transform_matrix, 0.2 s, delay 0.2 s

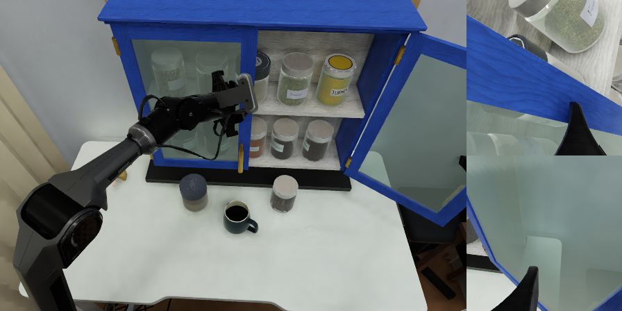R 353 -537 420, 87 7 -49, 11 -99 4, 99. L 480 0 452, 68 -56 -47, -69 -26 -68, 41. Camera -90 4 965, 62 2 -79, 4 -100 0
right matrix: 0.483 0.108 0.869 0.353 0.091 -0.993 0.073 -0.537 0.871 0.044 -0.489 0.420; gripper: 0.099
left matrix: -0.256 -0.686 0.681 0.480 -0.784 -0.265 -0.561 0.000 0.565 -0.678 -0.470 0.452; gripper: 0.041

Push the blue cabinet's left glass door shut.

right matrix: 0.476 0.101 0.873 0.359 0.094 -0.994 0.064 -0.538 0.874 0.052 -0.483 0.420
left matrix: -0.252 -0.681 0.688 0.487 -0.785 -0.273 -0.557 0.002 0.567 -0.680 -0.465 0.451; gripper: 0.040
